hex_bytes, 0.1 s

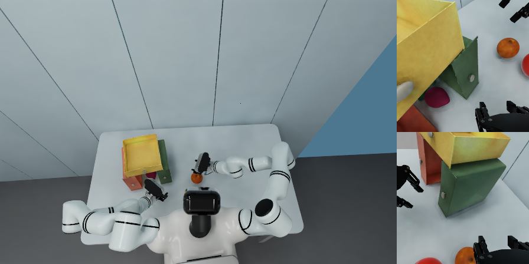R -23 1211 525, -54 76 36, 34 -19 92, 47. L -206 1269 399, 23 83 51, 79 15 -60, 46. Camera 1371, -1 85 52, 100 1 0

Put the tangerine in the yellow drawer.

74E7F980983181F75B3E386686885E7DD82F8903F0
